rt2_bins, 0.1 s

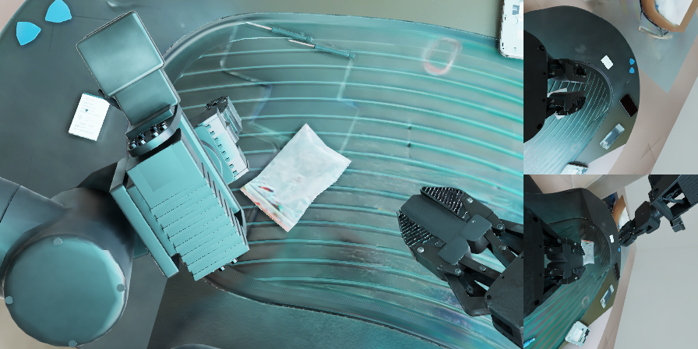R 300 -137 110, 65 62 -45, 70 -72 2, 0. L 382 85 128, 49 10 -87, 45 -88 15, 20. Camera 147 3 838, 26 2 -97, -1 -100 -2

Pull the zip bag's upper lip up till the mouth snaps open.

0 123 138 122 126 130 137 255 122 120 124 124 140 135 197
